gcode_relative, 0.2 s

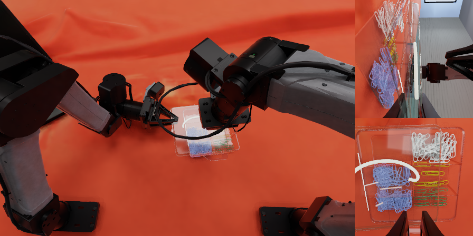R 233 -93 124, 13 1 -99, 14 -99 0, 14. L 262 21 61, -18 -98 -9, -1 -9 100, 14. Camera 50 -4 565, 39 2 -92, 3 -100 -1

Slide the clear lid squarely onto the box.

T1 G91 G1 X0.0 Y0.0 Z0.0 A0.0 B0.0 C0.0 S14.7
T2 G91 G1 X-2.1 Y-0.3 Z-6.9 A0.2 B0.7 C-0.2 S53.2
